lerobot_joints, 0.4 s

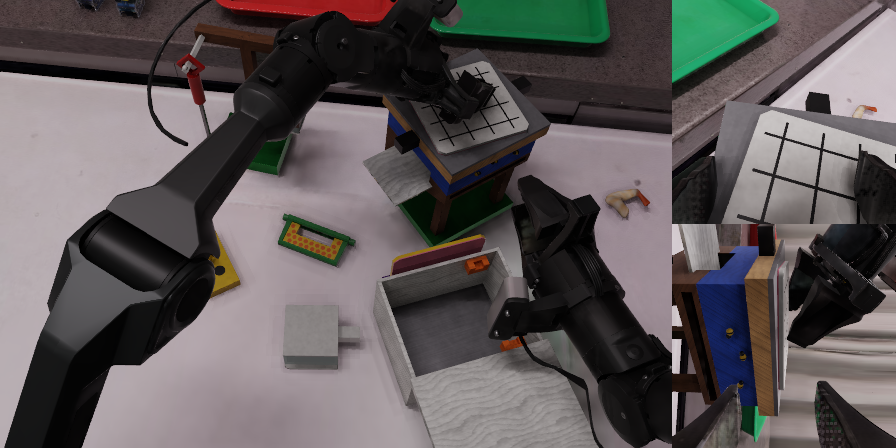R joints 18 96 -27 -9 -59 -85, 386 -135 185, 90 43 -9, 9 3 100, 39. L joints -26 138 -133 -40 43 37, 538 -66 194, 46 -68 -57, -75 -64 15, 73. Camera 2 15 752, 51 6 -86, 11 -99 0
{"right_j1.pos": 18.3, "right_j2.pos": 95.6, "right_j3.pos": -27.1, "right_j4.pos": -8.8, "right_j5.pos": -58.7, "right_j6.pos": -85.0, "right_grip.pos": 39, "left_j1.pos": -25.9, "left_j2.pos": 137.6, "left_j3.pos": -132.9, "left_j4.pos": -39.7, "left_j5.pos": 43.4, "left_j6.pos": 37.0, "left_grip.pos": 74}

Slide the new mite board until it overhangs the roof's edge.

{"right_j1.pos": 18.3, "right_j2.pos": 95.6, "right_j3.pos": -27.1, "right_j4.pos": -8.8, "right_j5.pos": -58.7, "right_j6.pos": -85.0, "right_grip.pos": 40, "left_j1.pos": -28.7, "left_j2.pos": 131.8, "left_j3.pos": -120.5, "left_j4.pos": -42.8, "left_j5.pos": 36.9, "left_j6.pos": 40.8, "left_grip.pos": 74}
